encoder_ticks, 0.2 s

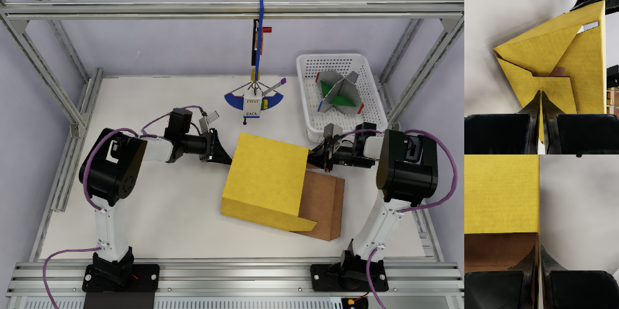R joints -12 113 56 -22 -80 -77, 350 -216 69, 24 96 -16, 97 -25 -5, 2. L joints -21 116 60 16 55 -30, 343 16 70, 11 -92 -37, -39 -39 84, 0. Camera -167 1 954, 51 1 -86, 0 -100 -1
1907,3337,2683,1798,1133,1172,2,1804,3373,2734,2232,2679,1712,0

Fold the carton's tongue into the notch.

1913,3327,2670,1805,1151,1153,0,1796,3403,2734,2276,2704,1684,0
